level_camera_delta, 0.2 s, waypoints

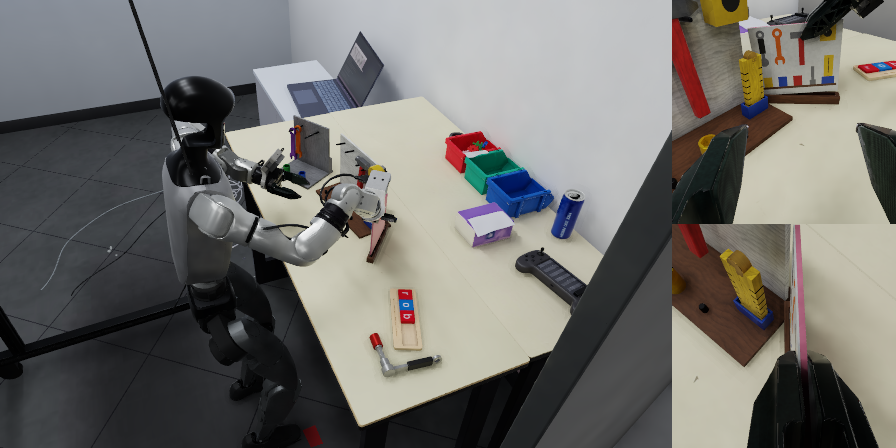R 107 795 998, 25 70 67, 94 -1 -34, 4. L -91 786 1088, 94 15 -31, -31 -1 -95, 59. Camera 913, 0 64 77, 100 0 0

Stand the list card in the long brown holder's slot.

R502503504501500499496 L500500500500500500501
